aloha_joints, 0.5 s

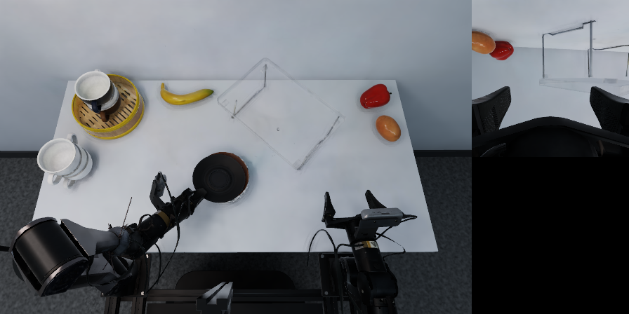R joints 1 1 3 2 19 -5, 180 -292 144, 95 2 -31, -4 100 -4, 100. L joints -45 86 -2 0 -54 -90, 205 98 81, 63 -62 -47, -33 32 -88, 3. Camera -6 -1 881, 37 0 -93, 0 -100 0
[-0.786, 1.499, -0.037, -0.007, -0.947, -1.567, 0.03, 0.024, 0.016, 0.045, 0.036, 0.329, -0.080, 1.00]

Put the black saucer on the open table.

[-0.783, 1.390, -0.035, -0.004, -0.947, -1.565, 0.00, 0.024, 0.016, 0.045, 0.036, 0.329, -0.080, 1.00]
